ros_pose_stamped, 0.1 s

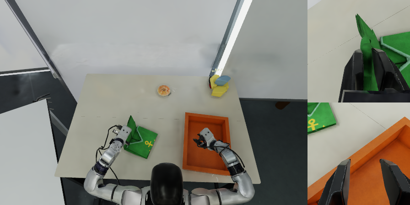R 322 -173 172, 56 58 -58, 72 -70 -1, 36. L 346 227 174, 84 -13 -52, -35 -87 -35, 12. Camera -82 47 1122, 55 2 -84, 5 -100 0
right_pose: {position: {x: 0.3224, y: -0.1732, z: 0.1719}, orientation: {x: -0.821, y: -0.343, z: -0.419, w: 0.181}}
right_gripper: {position: 0.0362}
left_pose: {position: {x: 0.3456, y: 0.2274, z: 0.1740}, orientation: {x: -0.837, y: 0.249, z: -0.483, w: 0.066}}
left_gripper: {position: 0.0119}

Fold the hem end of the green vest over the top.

right_pose: {position: {x: 0.3223, y: -0.1732, z: 0.1718}, orientation: {x: -0.821, y: -0.343, z: -0.419, w: 0.182}}
left_pose: {position: {x: 0.3334, y: 0.1938, z: 0.1677}, orientation: {x: -0.811, y: 0.275, z: -0.501, w: 0.125}}
left_gripper: {position: 0.0000}
